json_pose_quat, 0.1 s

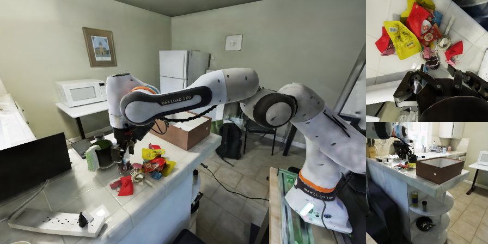R 707 374 69, 7 4 -100, -34 94 1, 77. Camera 262 676 471, 45 -79 -42, -86 -51 2
{"arm": {"position": [0.707, 0.374, 0.069], "rotation": [0.036, -0.171, 0.984, 0.014], "gripper": 0.077}}

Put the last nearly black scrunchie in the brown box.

{"arm": {"position": [0.713, 0.376, 0.042], "rotation": [0.050, -0.246, 0.968, 0.014], "gripper": 0.076}}
